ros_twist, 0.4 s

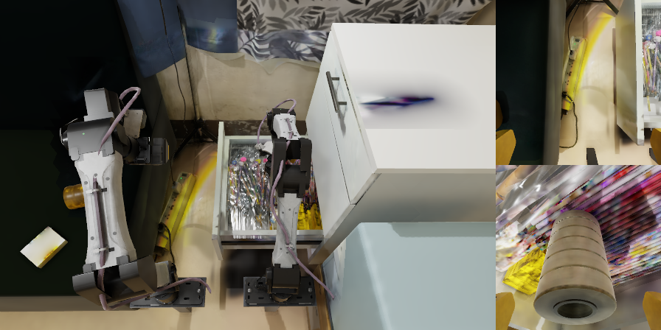R 423 -211 264, -16 -21 -96, 78 -63 1, 88. L 276 208 565, 49 0 -87, 1 -100 1, 94. Camera -149 -45 1164, 55 -3 -84, -1 -100 2

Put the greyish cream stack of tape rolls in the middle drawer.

right_twist: {linear: {x: -0.009, y: -0.007, z: -0.057}, angular: {x: 0.01, y: 0.00, z: 0.00}}
right_gripper: {position: 0.088}
left_twist: {linear: {x: 0.000, y: 0.000, z: 0.000}, angular: {x: 0.00, y: 0.00, z: 0.00}}
left_gripper: {position: 0.094}
